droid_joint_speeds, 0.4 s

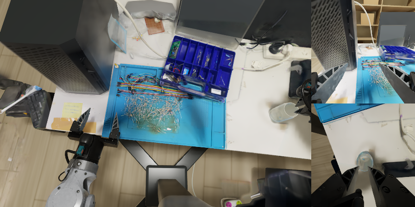R joints 62 -23 -84 -105 36 34 57, 332 -378 116, -2 1 -100, 94 -34 -2, 21. L joints 156 -71 -110 -141 -25 3 -6, 298 250 135, 95 -14 -27, -14 -99 1, 83. Camera 167 90 743, 27 -1 -96, 2 -100 1

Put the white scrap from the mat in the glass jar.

[0.20, -0.04, -0.07, -0.02, 0.00, 0.01, 0.13, 0.73, 0.00, 0.00, 0.00, 0.00, 0.00, 0.00, 0.00, 0.00]
